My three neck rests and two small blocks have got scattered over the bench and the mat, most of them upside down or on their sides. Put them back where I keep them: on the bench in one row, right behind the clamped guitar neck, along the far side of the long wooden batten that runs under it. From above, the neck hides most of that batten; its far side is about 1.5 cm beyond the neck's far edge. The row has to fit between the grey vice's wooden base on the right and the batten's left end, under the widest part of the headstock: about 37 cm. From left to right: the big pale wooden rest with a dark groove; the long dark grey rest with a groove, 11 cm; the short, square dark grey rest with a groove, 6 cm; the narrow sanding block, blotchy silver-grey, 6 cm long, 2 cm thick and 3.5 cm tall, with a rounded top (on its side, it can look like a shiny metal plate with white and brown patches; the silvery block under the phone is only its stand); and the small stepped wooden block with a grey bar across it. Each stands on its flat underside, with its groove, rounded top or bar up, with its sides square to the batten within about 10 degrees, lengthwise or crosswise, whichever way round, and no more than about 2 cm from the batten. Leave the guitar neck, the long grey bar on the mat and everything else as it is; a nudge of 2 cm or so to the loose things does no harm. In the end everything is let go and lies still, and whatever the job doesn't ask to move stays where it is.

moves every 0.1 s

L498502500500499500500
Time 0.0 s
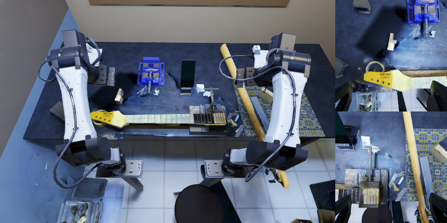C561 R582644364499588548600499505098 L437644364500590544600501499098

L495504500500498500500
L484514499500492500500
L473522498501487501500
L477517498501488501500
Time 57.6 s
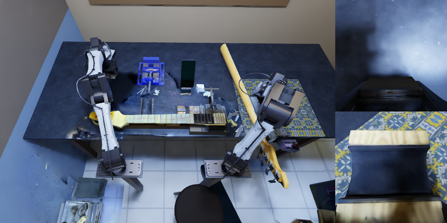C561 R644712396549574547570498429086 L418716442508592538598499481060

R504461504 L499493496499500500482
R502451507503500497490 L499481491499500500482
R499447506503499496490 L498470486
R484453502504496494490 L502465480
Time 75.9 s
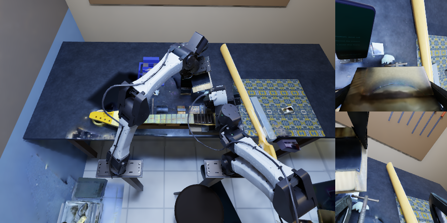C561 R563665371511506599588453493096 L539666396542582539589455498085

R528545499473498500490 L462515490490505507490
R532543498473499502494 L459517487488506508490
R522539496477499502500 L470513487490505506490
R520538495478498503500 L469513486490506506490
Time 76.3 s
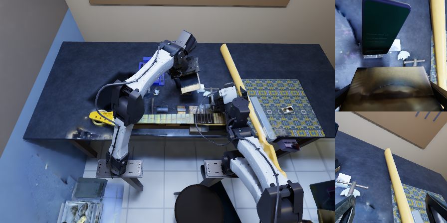C561 R573670372513521597588453499088 L527669396537587533592461501085

R522538494477498504500 L467514484489506506490
R534536495476500504500 L460516483487506508490
R524531494480500504500 L470513485489505506490
R521535494478498505500 L467513485489505506490
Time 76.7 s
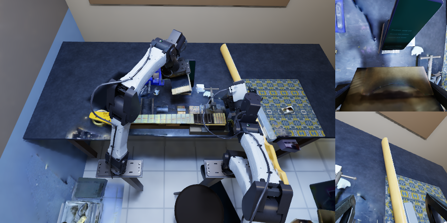C561 R584672373514532594589454502088 L516672396532591526594466502085

R524538492476498506500 L465515483488506506490
R537537492475500506500 L459516481486506507490
R527532492479500506500 L469513483488506506490
R521534491478498507500 L467514483487506506490
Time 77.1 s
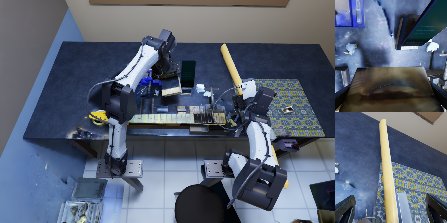C561 R595676375515547587589456508088 L505675395528594519596471503085

R522535489477498508500 L466515480486506506490
R533532490476501508500 L461517479485506507490
R525531488479502508500 L469516480486505506490
R521533486479500509500 L467516480485505506490
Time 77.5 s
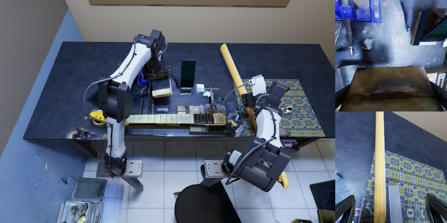C561 R606679376516558580590458513088 L494677394523596513597476503085

R524534485477501510500 L466517480485506507490
R533535486475502510500 L459520479483506508490
R523532484479502509500 L467519481485505507490
R519533482478501510500 L465522481484504507490
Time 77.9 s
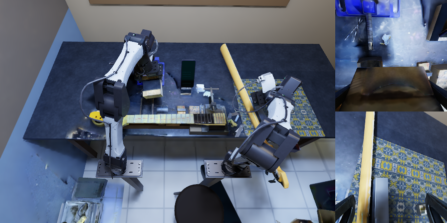C561 R618681378516567572591461516088 L485678393519598508598481503085

R520534481477502511500 L465525480483505508490
R529535483475503512500 L459528479481505509490
R520533480478504511500 L468527479482505507490
R518534477477503512500 L465528479481504508490
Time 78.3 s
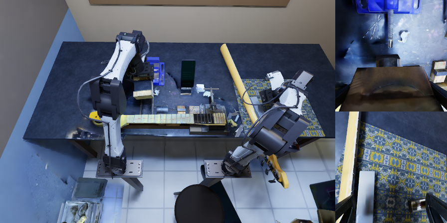C561 R629684380515576563592465520088 L474680393514599504599486502085

R520534476475504512500 L464529478480505508490
R529534478473505512500 L459529477478505508490
R520533474476505511500 L468526478480504507490
R516534471475505512500 L469523479481504507490
